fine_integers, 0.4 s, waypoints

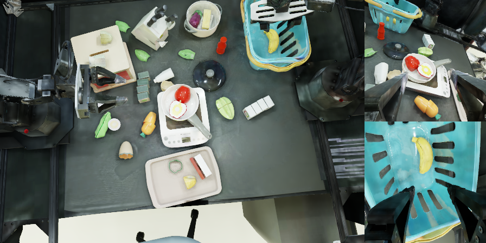R 168 -288 147, 14 -30 -94, -13 -95 28, 46. L 5 163 187, 2 -98 -21, -92 -10 38, 60. Camera -219 24 783, 21 -1 -98, -9 -100 -1
16834,-28759,14706,28356,-1608,2292,4642,489,16321,18691,15656,-10163,8439,6020

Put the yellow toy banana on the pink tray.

18756,-32252,8369,28240,-1614,2221,4570,491,16317,18705,15642,-10154,8447,6020
